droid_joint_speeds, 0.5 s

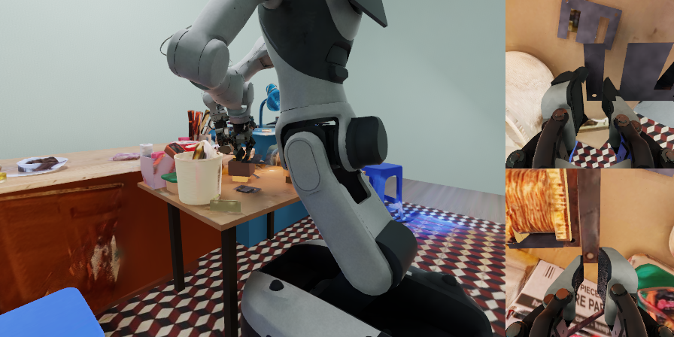R joints -3 -110 -64 -37 -119 -17 -60, 382 10 147, -21 -10 -97, -43 90 0, 13. L joints 84 -48 -35 -122 71 -4 -63, 186 97 161, 15 -28 -95, -90 -44 -1, 13. Camera -515 811 352, 66 -71 -23, -74 -68 0

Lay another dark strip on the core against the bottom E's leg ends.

[-0.11, 0.05, 0.17, 0.06, -0.24, -0.03, 0.01, 1.00, 0.00, 0.00, 0.00, 0.00, 0.00, 0.00, 0.00, 1.00]
